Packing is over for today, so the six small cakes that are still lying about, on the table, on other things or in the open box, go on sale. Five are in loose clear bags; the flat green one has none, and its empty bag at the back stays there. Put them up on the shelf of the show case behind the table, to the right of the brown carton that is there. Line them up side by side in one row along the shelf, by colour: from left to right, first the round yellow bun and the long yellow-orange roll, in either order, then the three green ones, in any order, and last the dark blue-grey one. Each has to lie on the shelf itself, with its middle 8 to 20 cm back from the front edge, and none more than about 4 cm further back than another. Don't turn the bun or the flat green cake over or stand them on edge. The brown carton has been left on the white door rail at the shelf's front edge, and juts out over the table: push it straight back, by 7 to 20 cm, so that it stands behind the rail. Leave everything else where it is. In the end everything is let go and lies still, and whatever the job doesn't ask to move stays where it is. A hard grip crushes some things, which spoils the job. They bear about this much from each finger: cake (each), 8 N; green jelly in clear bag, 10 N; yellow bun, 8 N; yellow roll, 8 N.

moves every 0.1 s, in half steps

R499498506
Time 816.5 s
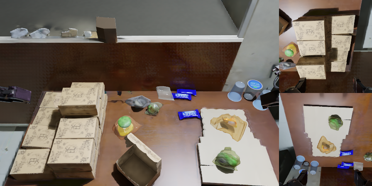C547 R594616343503588548400502503088 L411612345502587550400501503088

R496492519501500497500
R489482545501498494500
R480468578503498491500
R463458614507496488500
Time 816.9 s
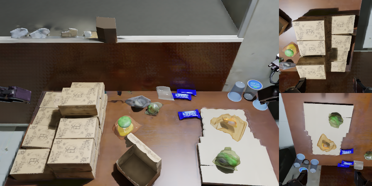C547 R593614348504588548400504502088 L411612345502587550400501503088

R438448649510496486500
R404442680517496486500
R363438705524498489500
R381452664521498491500
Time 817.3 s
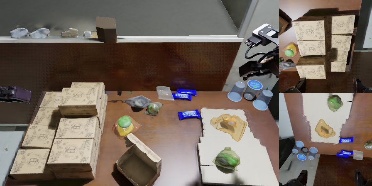C547 R583607368508584553400509501088 L411612345502587550400501503088

R344452669526498495500
R306454668529498500500
R337464630524498501500
R299464632528498506500
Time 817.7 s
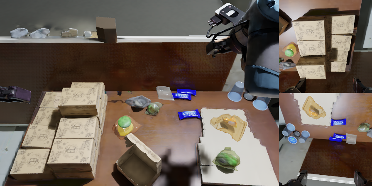C547 R567603385509579561401510501088 L411612345502587550400501503088

R271468622531498511500
R311476592526498509500
R291478584525498512500
R292480567524498515500
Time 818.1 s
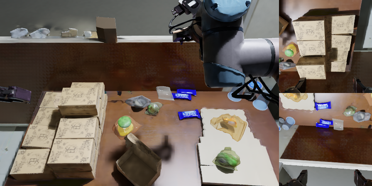C547 R540599399505571570400506501088 L411612345502587550400501503088

R299484552523498513500
R332488537519498514500
R383492523514498510500
R430494513509498506500
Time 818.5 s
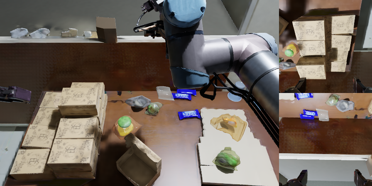C547 R521598404501566575400501501088 L411612345502587550400501503088

R463496506
R481498503
R491498501
R497498502
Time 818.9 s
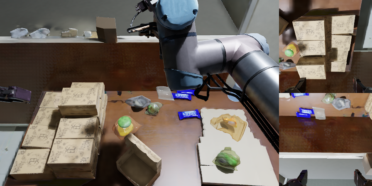C547 R516597405500564577400500500088 L411612345502587550400501503088

hold
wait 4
R489502509
R458508538497500499500
R413520575496500501500
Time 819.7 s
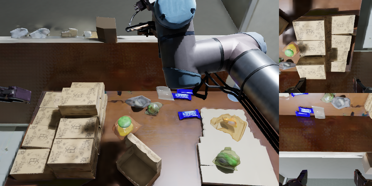C547 R514597407500564577400500500088 L411612345502587550400501503088

R358538612493500500500
R307562636491500501500
R335556610493500500500
R313574608493500500500
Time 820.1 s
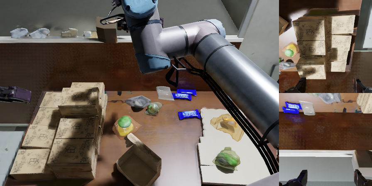C547 R496603421500567575400500500088 L411612345502587550400501503088

R303588598
R304596588
R331586567
R382564543
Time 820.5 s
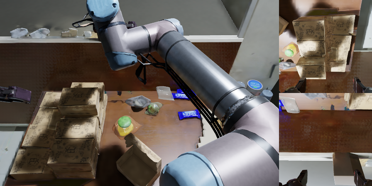C547 R474613432500568574400500500088 L411612345502587550400501503088

R427542524
R462524511
R482512505
R491506501
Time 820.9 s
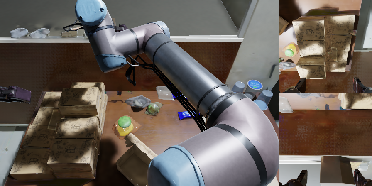C547 R467616434500568574400500500088 L411612345502587550400501503088

R496504501
hold
hold
hold
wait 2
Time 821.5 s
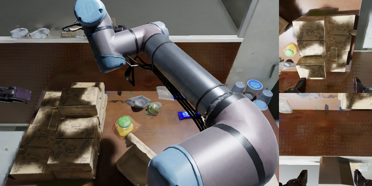C547 R467617434500568573400500500088 L411612345502587550400501503088

R498510504499500498460
R493520507499500498460
R491528511499500498460
R488534515
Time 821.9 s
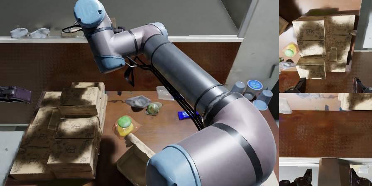C547 R466619435500568573400500500066 L411612345502587550400501503088

R487536516500500500460
R486538519500500500460
R486538519501500502460
R484538520501500502460
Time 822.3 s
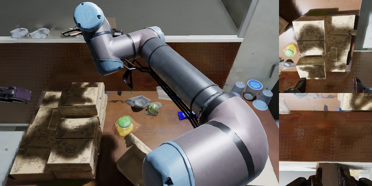C547 R465623437501568573400500500027 L411612345502587550400501503088

R489532527501500502470
R492526534500500500484
R493518540
R498512547
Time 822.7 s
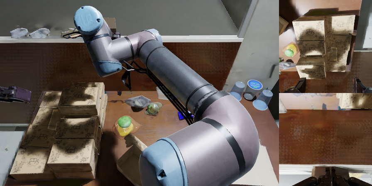C547 R463627441500568573400500500004 L411612345502587550400501503088

R500508550
R500504550
R501502552
R503500551
